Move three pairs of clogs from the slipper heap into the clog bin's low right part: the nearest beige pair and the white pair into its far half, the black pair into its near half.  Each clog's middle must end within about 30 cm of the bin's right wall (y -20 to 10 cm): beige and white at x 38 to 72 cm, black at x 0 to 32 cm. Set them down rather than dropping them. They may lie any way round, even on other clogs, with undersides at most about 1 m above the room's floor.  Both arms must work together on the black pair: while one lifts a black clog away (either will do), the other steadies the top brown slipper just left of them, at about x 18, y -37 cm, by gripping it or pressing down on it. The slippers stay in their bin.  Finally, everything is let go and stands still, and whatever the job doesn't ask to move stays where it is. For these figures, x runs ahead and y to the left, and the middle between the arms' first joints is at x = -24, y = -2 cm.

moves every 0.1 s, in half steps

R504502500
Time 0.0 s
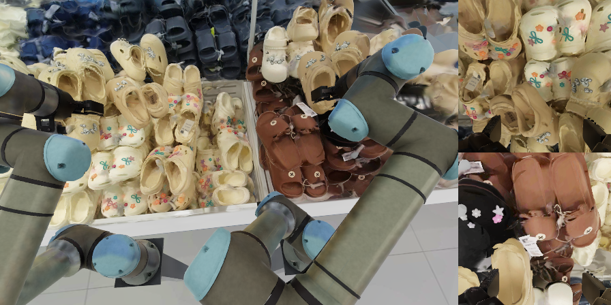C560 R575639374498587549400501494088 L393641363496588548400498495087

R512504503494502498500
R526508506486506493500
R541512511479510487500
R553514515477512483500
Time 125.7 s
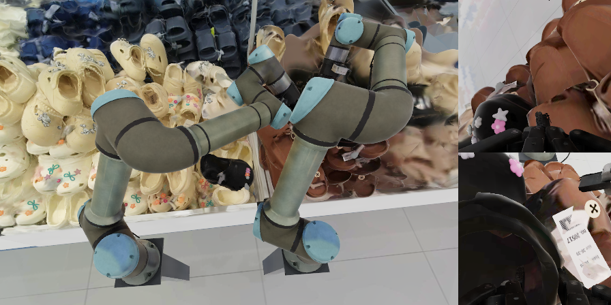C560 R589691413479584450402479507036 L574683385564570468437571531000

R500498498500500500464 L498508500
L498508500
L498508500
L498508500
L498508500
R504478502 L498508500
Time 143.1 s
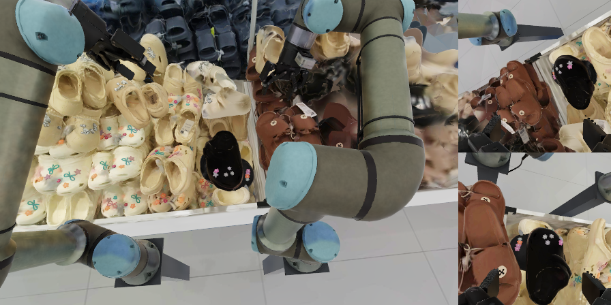C560 R537651386472591468406467487088 L450602359556583500423552537087

hold
hold
hold
hold
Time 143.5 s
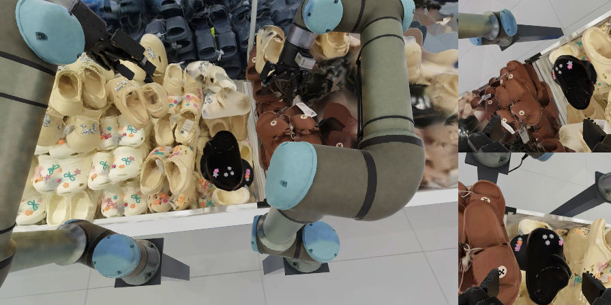C560 R537651386472591468406467487088 L450602359556583500423552537087

hold
hold
hold
hold
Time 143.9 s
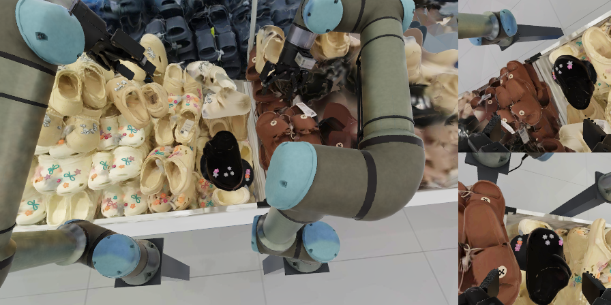C560 R537651386472591468406467487088 L450602359556583500423552537087

done
